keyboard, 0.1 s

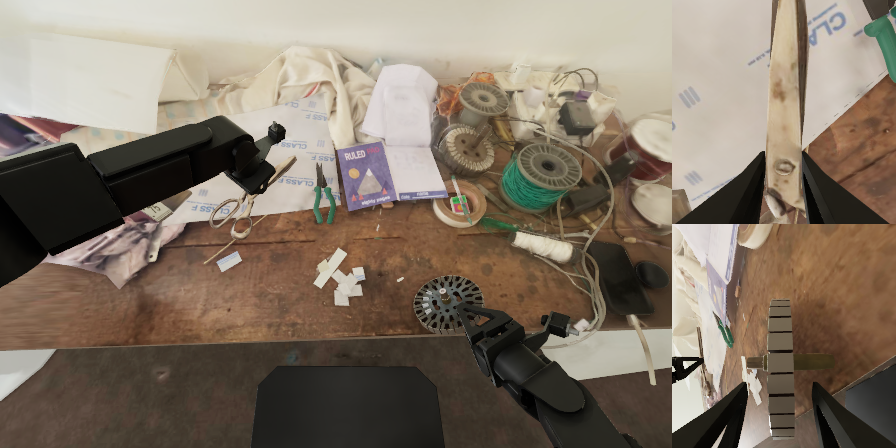R 220 526 112, -32 58 75, 41 80 -44, 49. L -174 521 394, 2 98 21, 77 12 -62, 27. Base. Camera 600, -1 87 50, 100 1 0

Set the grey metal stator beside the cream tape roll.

R> f1 x4 L> a8 w9 x5
